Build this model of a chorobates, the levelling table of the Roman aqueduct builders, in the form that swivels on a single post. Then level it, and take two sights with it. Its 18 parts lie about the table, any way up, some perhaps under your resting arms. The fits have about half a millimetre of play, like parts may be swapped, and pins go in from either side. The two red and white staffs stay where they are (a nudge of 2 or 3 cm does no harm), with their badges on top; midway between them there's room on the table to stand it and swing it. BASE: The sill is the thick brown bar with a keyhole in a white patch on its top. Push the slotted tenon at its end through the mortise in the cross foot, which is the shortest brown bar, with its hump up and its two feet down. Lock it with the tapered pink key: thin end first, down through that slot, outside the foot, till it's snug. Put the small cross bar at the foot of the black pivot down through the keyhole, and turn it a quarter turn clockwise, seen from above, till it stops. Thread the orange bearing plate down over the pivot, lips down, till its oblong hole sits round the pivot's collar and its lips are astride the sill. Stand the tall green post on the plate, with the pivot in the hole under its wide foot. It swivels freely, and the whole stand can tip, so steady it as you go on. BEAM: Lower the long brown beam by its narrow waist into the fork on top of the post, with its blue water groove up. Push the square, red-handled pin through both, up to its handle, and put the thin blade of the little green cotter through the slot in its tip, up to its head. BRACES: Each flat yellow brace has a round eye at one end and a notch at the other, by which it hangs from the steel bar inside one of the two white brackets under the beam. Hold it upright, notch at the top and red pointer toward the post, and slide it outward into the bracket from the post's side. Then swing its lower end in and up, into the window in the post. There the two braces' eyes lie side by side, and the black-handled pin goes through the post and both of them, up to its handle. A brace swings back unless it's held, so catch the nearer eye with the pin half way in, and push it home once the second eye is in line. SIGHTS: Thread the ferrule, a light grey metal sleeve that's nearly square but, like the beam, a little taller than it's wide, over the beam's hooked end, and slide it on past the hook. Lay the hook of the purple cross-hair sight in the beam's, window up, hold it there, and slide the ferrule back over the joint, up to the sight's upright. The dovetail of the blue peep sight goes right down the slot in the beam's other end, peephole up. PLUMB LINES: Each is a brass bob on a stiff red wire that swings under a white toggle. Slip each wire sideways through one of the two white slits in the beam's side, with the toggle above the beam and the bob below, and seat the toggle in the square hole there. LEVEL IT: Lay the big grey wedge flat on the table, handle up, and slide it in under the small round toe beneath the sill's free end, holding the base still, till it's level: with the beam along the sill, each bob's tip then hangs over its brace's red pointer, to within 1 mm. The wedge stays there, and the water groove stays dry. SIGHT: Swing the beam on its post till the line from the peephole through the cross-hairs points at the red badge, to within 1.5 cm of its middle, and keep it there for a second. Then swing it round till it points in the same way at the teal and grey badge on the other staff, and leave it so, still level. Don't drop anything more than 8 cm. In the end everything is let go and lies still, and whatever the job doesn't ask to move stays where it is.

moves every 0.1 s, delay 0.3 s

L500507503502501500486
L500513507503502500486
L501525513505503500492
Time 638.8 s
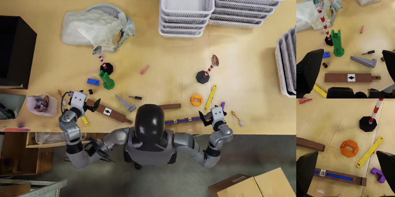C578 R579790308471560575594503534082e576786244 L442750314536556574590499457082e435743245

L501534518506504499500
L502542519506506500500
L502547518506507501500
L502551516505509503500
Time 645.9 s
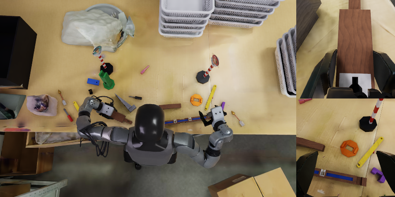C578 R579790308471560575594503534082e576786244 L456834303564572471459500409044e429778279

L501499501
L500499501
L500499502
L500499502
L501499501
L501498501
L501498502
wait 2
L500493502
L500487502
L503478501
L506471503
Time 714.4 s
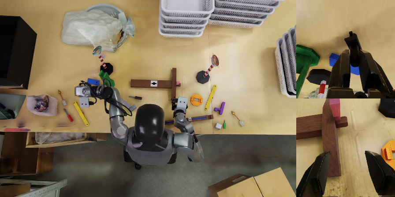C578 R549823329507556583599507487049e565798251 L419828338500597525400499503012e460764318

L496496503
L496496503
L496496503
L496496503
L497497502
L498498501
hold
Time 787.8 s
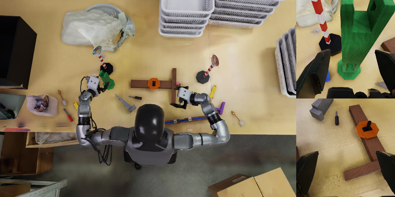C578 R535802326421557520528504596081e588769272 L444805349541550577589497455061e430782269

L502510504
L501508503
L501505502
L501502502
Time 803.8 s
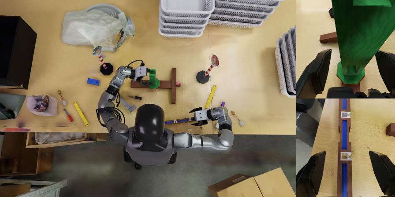C578 R562819299430571491485498599058e589766263 L511802350590544497497500400060e451782308

R498521495498501498500
R499518495
R500513496
R500511496
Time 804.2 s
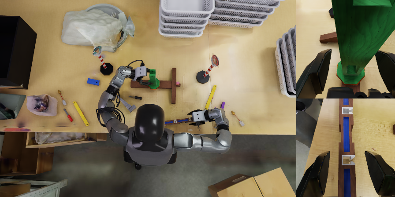C578 R560825298430570490486500599048e588770263 L511802350590544497497500400060e451782308

R501507497
R501505497
R502503497
R501503497
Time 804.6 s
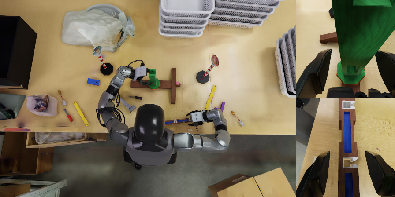C578 R559829298430571490486500599048e588772263 L511802350590544497497500400060e451782308

R501503497
R501503497
R501502497
R502502497
R501502497
R501502497
R501502497
R502502497
R502502497
R502502497499501499460
R502502497499501499460
R502502497499500499466
R502502498499500499477
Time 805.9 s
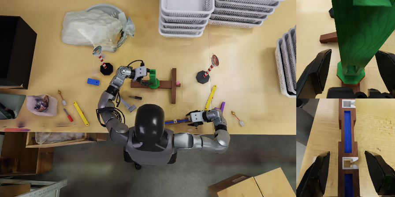C578 R559830298430571490486500599041e587773263 L511802350590544497497500400060e451782308

R502502498499500499477
R502502498499500499477
R502502498
R502502498
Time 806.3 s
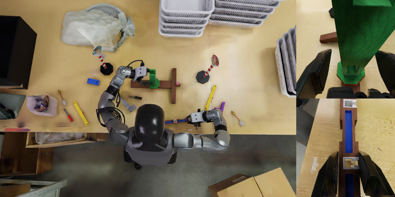C578 R559830297430571490486500599024e588772263 L511802350590544497497500400060e451782308

R502501498
R501501498
hold
R501501499
R501501498
R501501498
R501501499
R501501499
R501501498
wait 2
R501496498 L493497500
R501490498 L486493501
R501481499 L478487500
R499472503 L474482499501500499500
R495470513 L481476497504499500500
R491471521502500503490 L493473494507499500500
R489469529502501503490 L499466489510498501500
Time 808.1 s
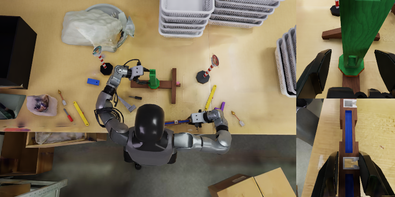C578 R560827296432573489487503599024e588769263 L505799351589545498497501400060e448780307

R490466532 L499459488513497502500
R488461535 L494448482517496503500
R486457537500502501490 L493442477520495503500
R484456535e498488522 L490448474520495503500
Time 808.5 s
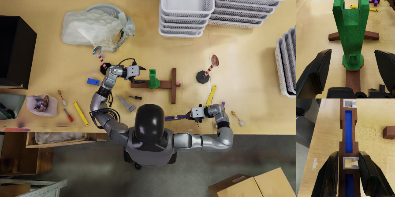C578 R558817303432572490487502599024e589764266 L501789349588547505499512401060e442776304

R483459532499503501490 L491458474517496503500
R483462527498503501490 L490472477514497502500
R482464525498503501490 L489479480512497501500e488496480
R479463525498503501490 L491488484510498500500e491502482
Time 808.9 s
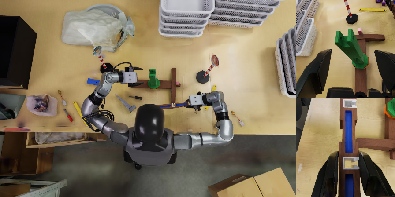C578 R553803317432573492488499599024e589761274 L497770342584549522504535407060e435768298

R477462525499504500490 L492488487510498500500
R475464523499504499490e489486527 L492492491507497501500
R474465522499504499490e487482527 L494493493506498500500
R467466520498504500490 L495496496504498500500
